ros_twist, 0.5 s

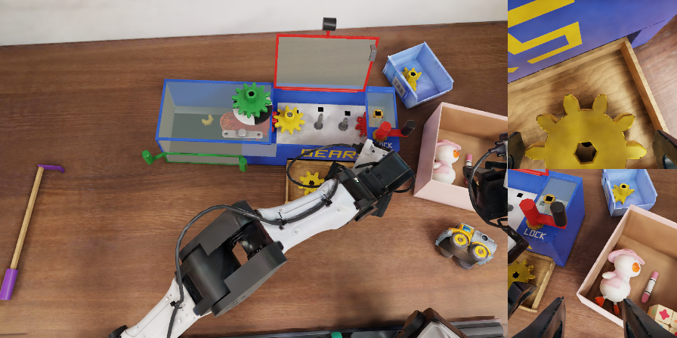R 271 -357 225, 74 15 -65, 19 -98 -1, 38. L 319 -199 38, 45 -24 -86, -47 -89 0, 82. Camera 28 23 885, 37 -1 -93, -5 -100 -1

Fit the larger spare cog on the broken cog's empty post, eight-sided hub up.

right_twist: {linear: {x: 0.000, y: 0.000, z: 0.000}, angular: {x: 0.00, y: 0.00, z: 0.00}}
right_gripper: {position: 0.038}
left_twist: {linear: {x: -0.001, y: -0.003, z: 0.001}, angular: {x: -0.01, y: 0.01, z: 0.00}}
left_gripper: {position: 0.055}
